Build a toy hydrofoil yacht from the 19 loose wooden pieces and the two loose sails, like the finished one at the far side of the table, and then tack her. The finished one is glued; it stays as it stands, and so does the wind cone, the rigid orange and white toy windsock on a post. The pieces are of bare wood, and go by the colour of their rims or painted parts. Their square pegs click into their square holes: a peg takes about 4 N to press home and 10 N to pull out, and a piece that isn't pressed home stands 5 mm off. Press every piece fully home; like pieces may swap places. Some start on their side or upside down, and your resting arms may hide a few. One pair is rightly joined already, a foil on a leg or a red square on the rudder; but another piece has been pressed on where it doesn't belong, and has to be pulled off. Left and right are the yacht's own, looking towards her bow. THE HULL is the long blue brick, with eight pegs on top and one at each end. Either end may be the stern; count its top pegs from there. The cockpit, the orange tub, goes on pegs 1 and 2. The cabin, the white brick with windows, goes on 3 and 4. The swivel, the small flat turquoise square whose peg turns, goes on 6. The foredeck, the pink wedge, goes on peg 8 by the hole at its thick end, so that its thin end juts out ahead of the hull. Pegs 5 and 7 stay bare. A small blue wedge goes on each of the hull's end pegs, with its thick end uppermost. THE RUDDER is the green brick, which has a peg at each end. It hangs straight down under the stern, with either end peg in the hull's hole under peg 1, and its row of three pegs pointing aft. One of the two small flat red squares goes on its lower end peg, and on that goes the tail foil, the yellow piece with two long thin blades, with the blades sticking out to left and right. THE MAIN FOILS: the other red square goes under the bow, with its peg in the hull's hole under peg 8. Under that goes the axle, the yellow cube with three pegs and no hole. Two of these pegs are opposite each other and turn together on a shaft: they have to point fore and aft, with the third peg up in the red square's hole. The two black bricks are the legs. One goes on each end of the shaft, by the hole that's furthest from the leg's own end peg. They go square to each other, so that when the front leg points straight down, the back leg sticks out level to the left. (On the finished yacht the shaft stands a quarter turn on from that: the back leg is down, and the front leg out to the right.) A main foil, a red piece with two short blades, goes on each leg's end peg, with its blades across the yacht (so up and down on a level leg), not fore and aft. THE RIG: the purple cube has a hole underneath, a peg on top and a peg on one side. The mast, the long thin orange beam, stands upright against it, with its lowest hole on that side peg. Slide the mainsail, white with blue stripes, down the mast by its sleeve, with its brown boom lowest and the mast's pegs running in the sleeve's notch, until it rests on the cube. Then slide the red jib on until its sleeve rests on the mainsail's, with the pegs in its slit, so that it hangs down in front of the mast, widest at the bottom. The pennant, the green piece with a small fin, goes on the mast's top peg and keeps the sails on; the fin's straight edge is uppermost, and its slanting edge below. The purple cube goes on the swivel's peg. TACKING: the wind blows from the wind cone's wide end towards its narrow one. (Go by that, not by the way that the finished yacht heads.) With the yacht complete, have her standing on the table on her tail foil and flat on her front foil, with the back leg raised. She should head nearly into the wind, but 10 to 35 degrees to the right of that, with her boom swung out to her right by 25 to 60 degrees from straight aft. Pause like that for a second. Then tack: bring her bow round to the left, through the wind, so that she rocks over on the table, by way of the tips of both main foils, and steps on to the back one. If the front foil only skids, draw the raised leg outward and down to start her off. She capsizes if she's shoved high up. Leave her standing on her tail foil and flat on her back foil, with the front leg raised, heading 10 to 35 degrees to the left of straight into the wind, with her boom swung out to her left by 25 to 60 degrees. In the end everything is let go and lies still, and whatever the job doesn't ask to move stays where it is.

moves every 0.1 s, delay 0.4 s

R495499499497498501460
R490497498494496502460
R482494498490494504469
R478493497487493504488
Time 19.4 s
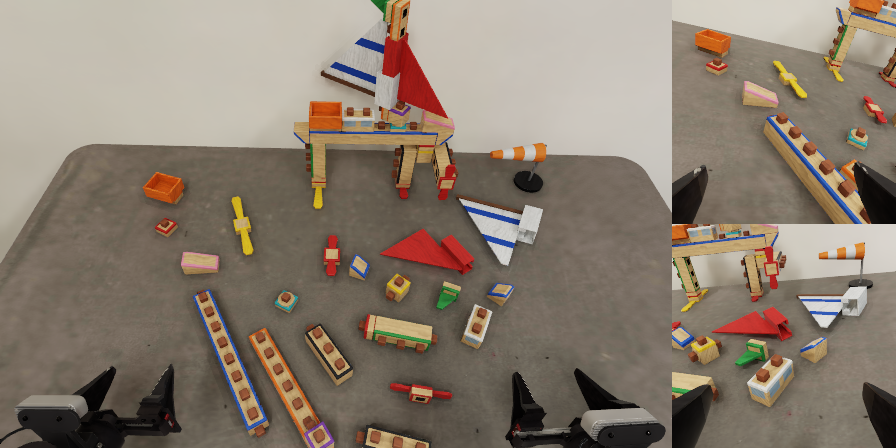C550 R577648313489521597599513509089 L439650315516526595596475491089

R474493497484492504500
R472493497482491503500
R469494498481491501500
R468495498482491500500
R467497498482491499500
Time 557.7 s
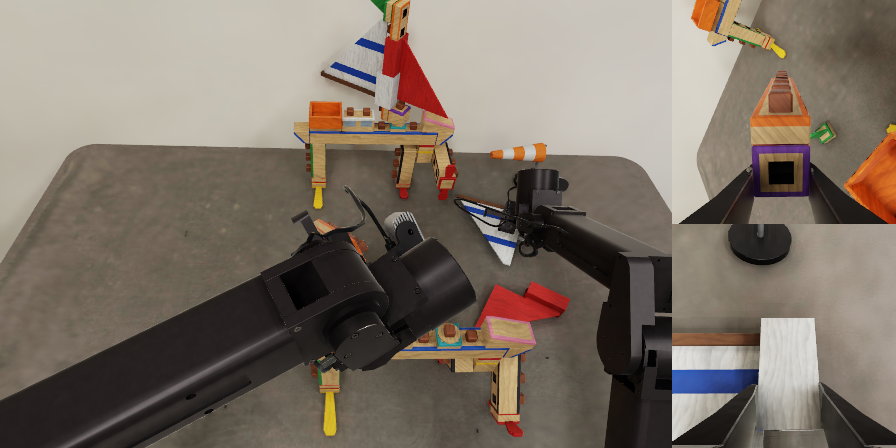C550 R604670399538570561589490456035 L503610330487563576546572448031

R500479500 L508492505498504494490
R506466500499496498490 L513483510499508490490
R512457501499493497490 L515476512500511487490
R518453499497488496490 L517467514502514485490
R518454496495485495490 L519461515504516485490
R515454492495482494490 L519459515506517486490
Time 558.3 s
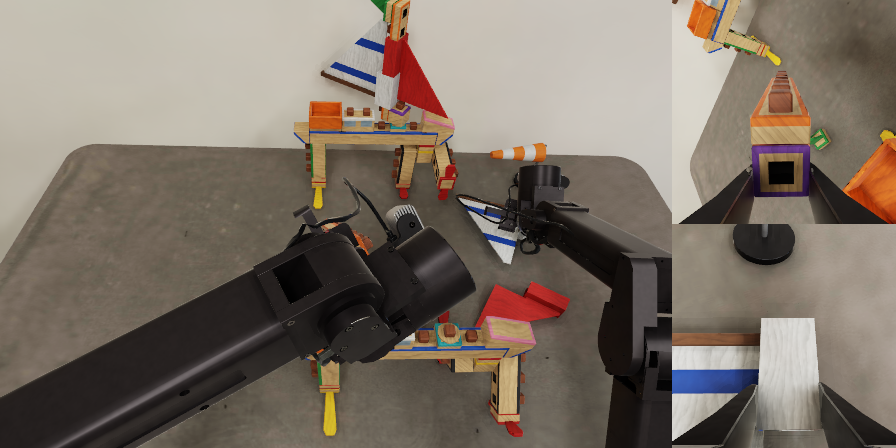C550 R604666399536571560590490459035 L506607331494566575548568444031

R512455490496480494490 L518458514508518487490
R510456489497479493490 L516457514510518488490
R508457488498479493490 L516455515512517488490
R503461488498479493490 L515457516514517489490
R500464488499479492490 L513459516515517490490
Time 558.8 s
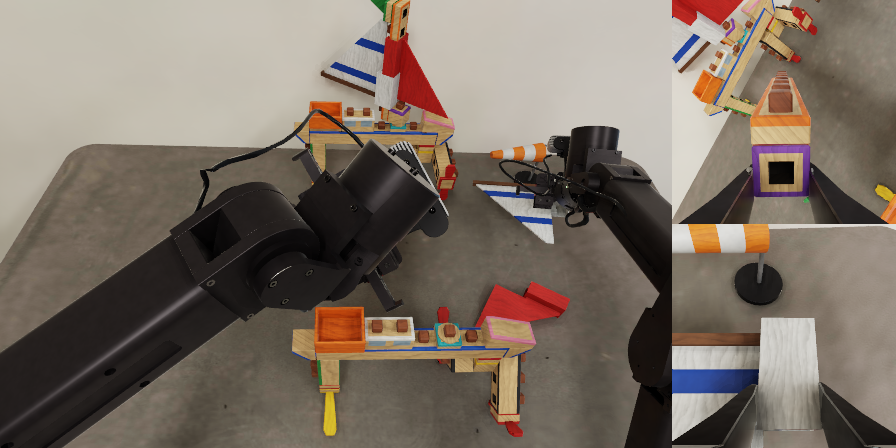C550 R612645397526573563597482481035 L513591338525560576548560436031

R497468488500478492490 L512463517517516491490
R496469488501478492490 L511468518518515492490
R494470489502479492490 L509473519519515493490
R493471489503479492490 L507475519520515494490
R491472489503479492490 L504479518521514495490
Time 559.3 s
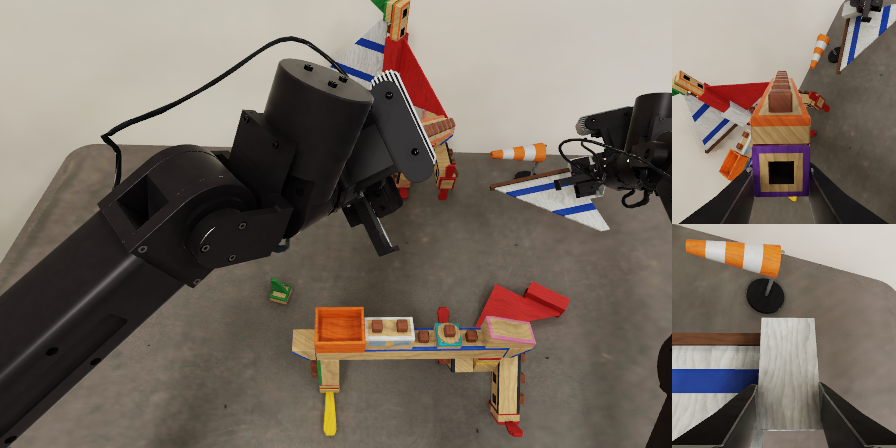C550 R615629392513573567595472512035 L517575346551539576543565437031

R491472489504479492490 L501482517522513496490
R489473489504479492490 L497486514523512497490
R489473488505479492490 L494488512524512498490
R489473487506480492490 L491490508524511499490
R489473486506480492490 L489493506524510499490
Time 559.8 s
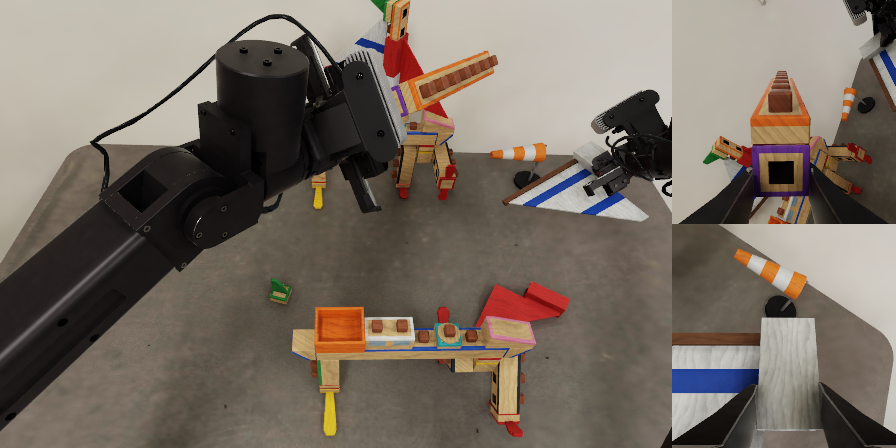C550 R612617387499571571583460540035 L519569356568516572537577448031

R488472486507480492490 L487495502524510500490
R487473485507480492490 L485497499525509501490
R487473484508480491490 L483498494525508502490
R487473484509480491490 L482499491525507503490
R486473483509480492490 L480501489525506504490
